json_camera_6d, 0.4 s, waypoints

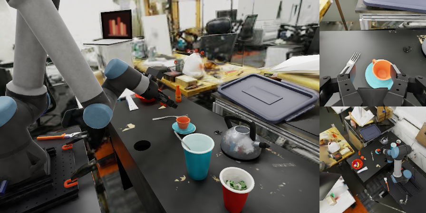R 46 -16 777, 71 40 59, 47 35 -81, 62. Camera 462, -9 -90 -43
{"arm": {"position": [0.046, -0.016, 0.777], "rotation": [0.528, -0.848, -0.058, 0.473, 0.349, -0.809], "gripper": 0.062}}

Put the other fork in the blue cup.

{"arm": {"position": [-0.033, 0.016, 0.921], "rotation": [0.649, -0.684, -0.332, -0.009, 0.430, -0.903], "gripper": 0.062}}
